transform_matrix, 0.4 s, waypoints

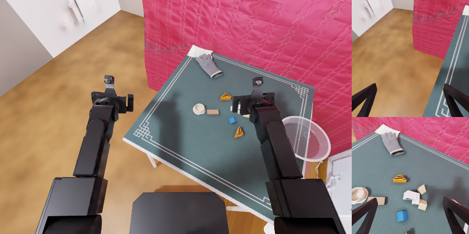R 605 -273 197, 84 -9 -54, 0 -99 17, 99. L 613 261 196, 84 8 -54, 1 -99 -14, 99. Base. Camera 218 26 711, 50 -1 -87, -1 -100 1
right matrix: 0.543 -0.001 0.840 0.605 0.140 -0.986 -0.092 -0.273 0.828 0.168 -0.535 0.197; gripper: 0.099
left matrix: 0.547 0.005 0.837 0.613 -0.113 -0.990 0.080 0.261 0.829 -0.139 -0.542 0.196; gripper: 0.099
base: 0.000 0.000 0.000

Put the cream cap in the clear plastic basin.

base: 0.019 -0.005 0.026
